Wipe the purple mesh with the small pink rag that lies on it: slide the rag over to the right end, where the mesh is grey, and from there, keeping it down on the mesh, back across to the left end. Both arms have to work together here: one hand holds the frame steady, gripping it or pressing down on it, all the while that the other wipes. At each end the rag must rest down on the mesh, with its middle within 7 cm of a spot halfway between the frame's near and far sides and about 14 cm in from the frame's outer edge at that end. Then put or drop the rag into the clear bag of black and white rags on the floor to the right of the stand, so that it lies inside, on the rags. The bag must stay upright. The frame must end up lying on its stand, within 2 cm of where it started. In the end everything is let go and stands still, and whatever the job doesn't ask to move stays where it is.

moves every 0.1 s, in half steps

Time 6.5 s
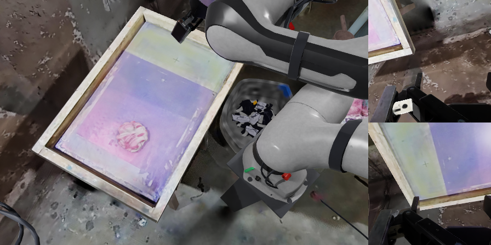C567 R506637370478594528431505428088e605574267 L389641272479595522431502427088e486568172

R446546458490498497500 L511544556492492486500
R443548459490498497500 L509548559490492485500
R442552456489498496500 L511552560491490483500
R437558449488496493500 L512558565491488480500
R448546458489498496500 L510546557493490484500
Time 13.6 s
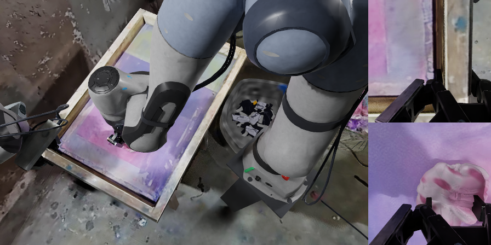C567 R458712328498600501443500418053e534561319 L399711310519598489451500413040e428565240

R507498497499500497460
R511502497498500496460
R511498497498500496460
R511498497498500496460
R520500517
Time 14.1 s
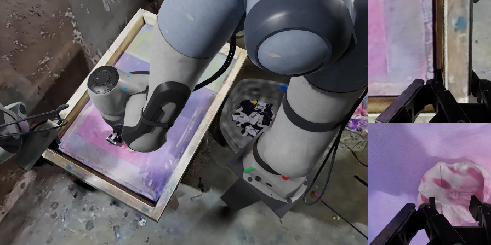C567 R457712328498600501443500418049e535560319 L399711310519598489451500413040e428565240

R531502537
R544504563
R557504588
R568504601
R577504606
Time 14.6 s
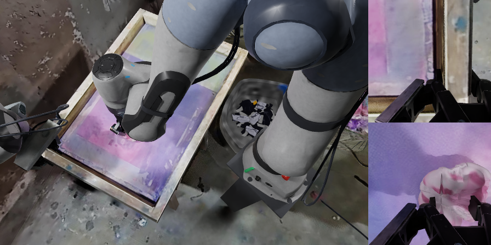C567 R460711338498600501443500418047e536560321 L399711310519598489451500413040e428565240

R582504605
R585506599498500496460
R591510598496500495460
R588510594496500495460
R589510590496500495460
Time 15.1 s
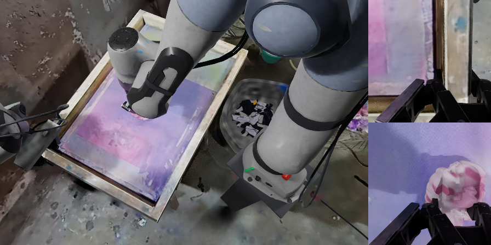C567 R467710356498600502443501418041e539560324 L399711309519598489451500413039e427565240

R587508589496500495460
R586506586493500496490
R583506584493500496490
R582504586493498496490
R578504588495498497490
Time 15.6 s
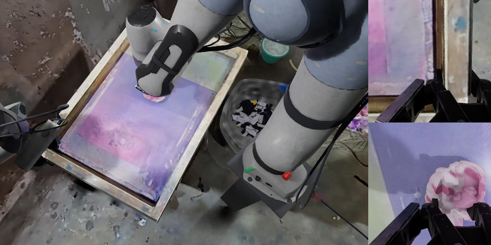C567 R478710373499600503443501418041e542560328 L399711309519598489451500413039e427565240

R571506584495500497490
R562506583494500499490
R554508581492498498490
R546510576492498498490
R535514555492498498490
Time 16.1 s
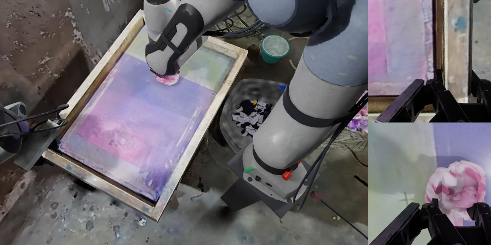C567 R488710389500600503442502418041e544560332 L399711309519598489451500413039e427565240

R528516547493498500490
R528518540493498500490
R529518538493498500490
R531518537493498500490
R530518532491498499490
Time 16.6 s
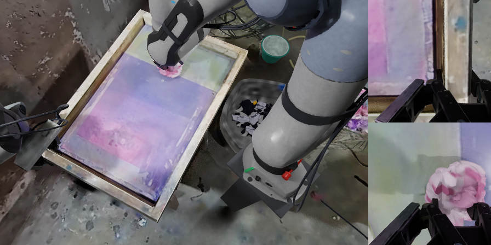C567 R490710396499600504443503418041e544561335 L399711309519598489451500413039e427565240

R529520526491500499490
R528520524491500499490
R527520521491500499490
R527520521491498499490
R527520521491498499490
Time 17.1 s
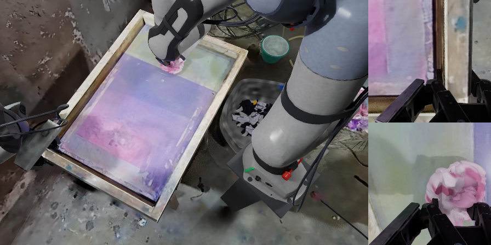C567 R492710400499600503442502418041e545562337 L399711309519598489451500413039e427565240

R526520515491498499490
R524522510491500499490
R522522506493500500490
R521520503493498500490
R521520503493498500490
R521522503493498500490
R500500500500500500490
hold
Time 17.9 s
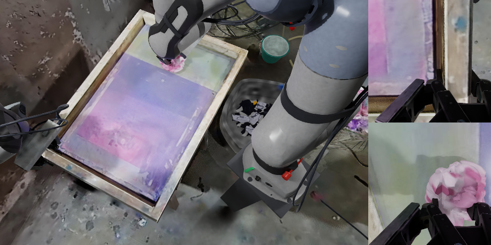C567 R492710401500600503443502418041e545562338 L399711309519598489451500413039e427565240

hold
hold
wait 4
R487502476
R476504451
R461508425
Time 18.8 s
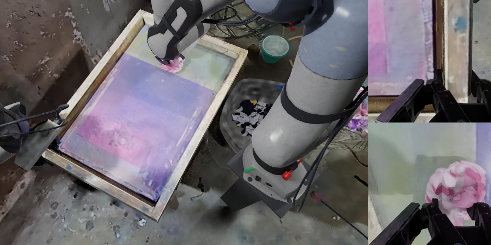C567 R490710400499600504442503418041e544562337 L399711309519598489451500413039e427565240

R453510402
R455512387
R473512400
R478512396
R478512392
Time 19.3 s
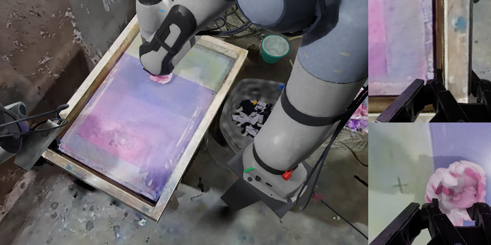C567 R481710389498600505442503418041e541562333 L399711309519598489451500413039e427565240

R474514382
R484514398
R483516392
R482518389
R478518380
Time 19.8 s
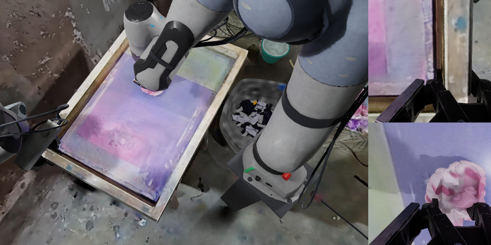C567 R473711377498600505442503419041e540561330 L399711309519598489451500413039e427565240

R488518395
R486516390495498497490
R485518389495498497490
R479518378
R490518396
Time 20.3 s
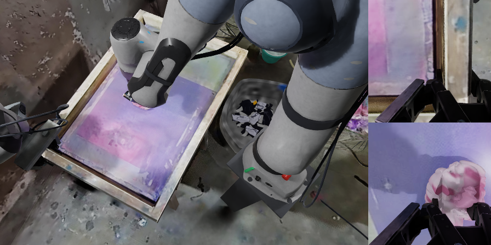C567 R466711363498600505442503418041e538561326 L399711309519598489451500413039e427565240

R487518392
R486518390496500495490
R482520382496500495490
R490520399496500495490
R487520397496498495490
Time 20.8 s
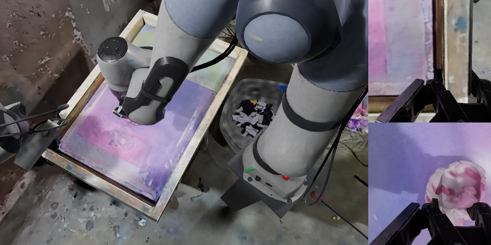C567 R460710350497600505442503419041e535561322 L399711309519598489451500413039e427565240

R485522396496498495490
R479522390496498495490
R487524408495500492490
R481524410495500492490
R475526409495500492490
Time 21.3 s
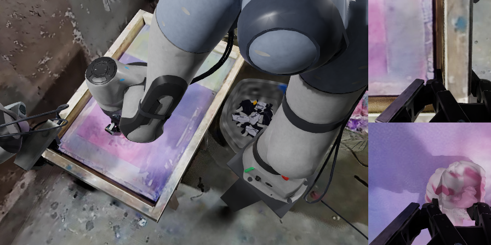C567 R455711336497600505442502418041e533561319 L399711309519598489451500413039e427565240

R466528401497500493490
R473528416497500493490
R473528412496498495490
R471530411496498495490
R475530417496498495490
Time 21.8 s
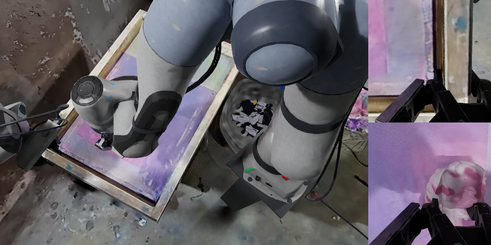C567 R448711324497600506442503418041e530562317 L399711309519598489451500413039e427565240

R479530422494500494490
R487530439495500492490
R496528456495500492490
R501528463496500495490
R503526467496500495490
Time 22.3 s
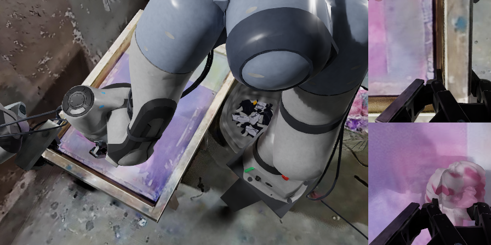C567 R446711320498600506442503419041e528563315 L399711309519598489451500413039e427566240

R503526467496498495490
R503526467496498495490
R503526467496498495490
R503526467496498495490
R503526467496500495490
R502526469496500495490
R504490470496500495490
R504456470496498495490
R510412480495498497490
R519372500
R532348536
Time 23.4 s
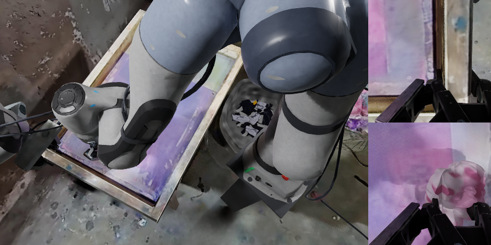C567 R444703317499600504442502419041e533561313 L399711309519598489451500413039e427566240

R547338558
R547382546
R541434524
R535480504
R529508494496498495490
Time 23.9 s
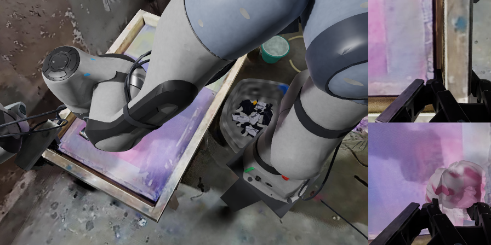C567 R448685324498600505442503419041e547555309 L399711309519598489451500413039e427566240

R500500500500500500490
R500500500
hold
hold
hold
hold
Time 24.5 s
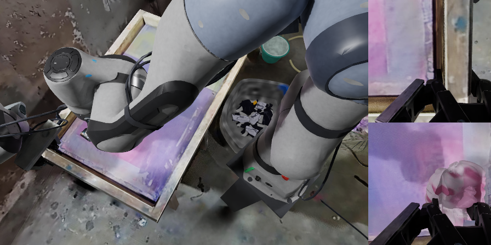C567 R448686324498600505442503419041e547555309 L399711309519598489451500413039e427566240

hold
hold
hold
R507500523501504498490e501500503
R522498585501514498490e505500512
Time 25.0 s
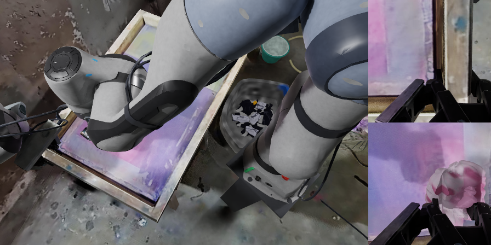C567 R448686325498600505441503419041e547555309 L399711309519598489451500413039e427566240

R553498673499528497490e512498526
R601496772499542497490e522498541
R592498725499532497490e520498533
R650496761499540497490e531496537
R720494779499552497490e546496536
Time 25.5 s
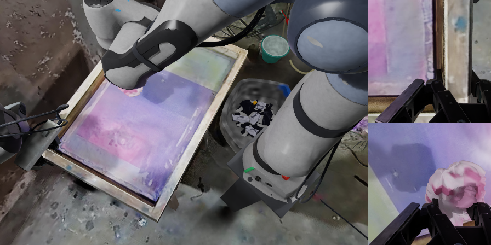C567 R465686370500600505421504438041e550555316 L399711309519598489451500413039e427566240

R683494709499540497490e540496523
R764492726498548499490e556494524
R684490633498530499490e543494507
R770490644497544501490e560494505
R695488588497530501490e546494497
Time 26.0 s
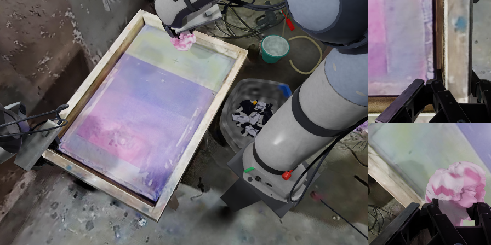C567 R508686410503600504406504466041e557555323 L399711309519598489451500413039e427566240

R791490594496544502490e564494494
R710488550496530502490e549494487
R790490537496542502490e561494483
R701490510498528503490e547494479
R765492488497538505490e556494473
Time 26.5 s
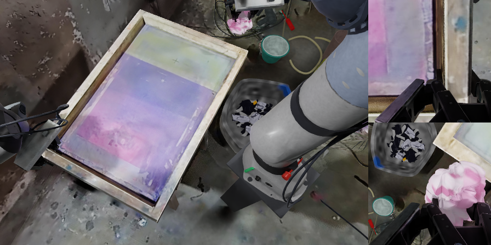C567 R558687423504600502400504494041e566555324 L399711309519598489451500413039e427566240

R796494455497544505490e561496464
R726492453497534505490e548496466
R720492431499532506490e547496460
R671492423500528507490e539496458
R627494431499520506490e530496462
